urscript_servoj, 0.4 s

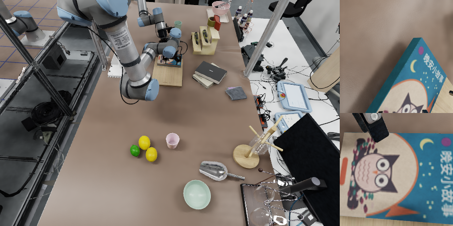R joints 25 -48 89 -78 114 -14, 364 2 62, -7 21 -98, 100 1 -7, 84. L joints -16 -99 -105 -147 -87 -119, 316 146 77, 29 -55 -79, 51 -61 61, 56. Camera 388 -1142 997, -1 57 -82, 100 6 3
servoj([0.4340, -0.8395, 1.5586, -1.3615, 1.9882, -0.2480]) # right
rq_move(12) # right
servoj([-0.2736, -1.7255, -1.8341, -2.5735, -1.5196, -2.0801]) # left
rq_move(94) # left

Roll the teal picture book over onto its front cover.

servoj([0.3839, -0.9182, 1.6176, -1.3176, 1.8866, -0.2131]) # right
rq_move(3) # right
servoj([-0.3864, -1.7349, -1.7010, -2.8234, -1.7488, -1.8461]) # left
